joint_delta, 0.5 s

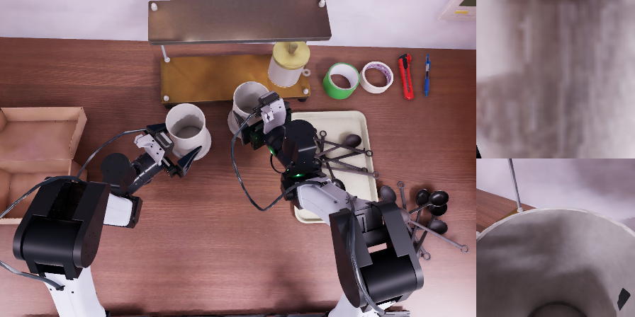R joints 14 115 53 47 -17 -5, 499 -71 131, 82 50 -26, 52 -85 -1, 83. L joints -8 127 40 82 41 3, 435 85 102, 67 -74 -5, -74 -67 0, 84. Camera 150 2 864, 29 -5 -96, -1 -100 5

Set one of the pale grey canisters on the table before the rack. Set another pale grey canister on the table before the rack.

R466494452527360453487 L491522468521671531486
